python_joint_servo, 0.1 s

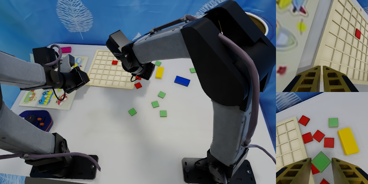R joints 43 111 71 -29 33 64, 363 -8 53, 59 -18 -79, -42 -90 -10, 32. L joints 14 89 31 1 28 -17, 328 232 20, 58 -33 -74, 20 -83 52, 2. Camera -79 -21 555, 55 5 -84, 4 -100 -4
right.servo_j([0.759, 1.934, 1.234, -0.509, 0.578, 1.120])
right.gripper.move(0.032)
left.servo_j([0.239, 1.558, 0.541, 0.025, 0.486, -0.291])
left.gripper.move(0.002)

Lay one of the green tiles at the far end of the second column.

right.servo_j([0.749, 2.011, 1.356, -0.457, 0.464, 0.846])
right.gripper.move(0.027)
left.servo_j([0.235, 1.565, 0.540, 0.018, 0.475, -0.293])
